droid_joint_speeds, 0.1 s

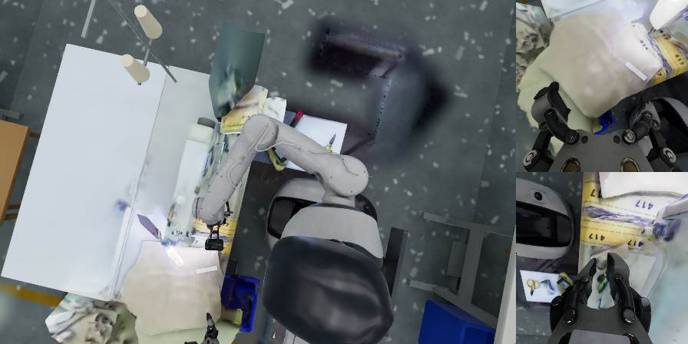R joints 6 -69 -13 -91 -14 -27 54, 382 45 157, -3 36 -93, 98 19 4, 18. L joints 103 -69 -137 -112 33 -48 -67, 347 455 196, 74 -29 -60, -36 -93 1, 121. Camera 245 -157 1221, 1 -6 -100, -97 -24 0

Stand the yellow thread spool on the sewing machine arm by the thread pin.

[-0.02, 0.44, 0.15, -0.44, 0.07, 0.58, -0.14, 1.00, 0.00, 0.00, 0.00, 0.00, 0.00, 0.00, 0.00, 0.00]
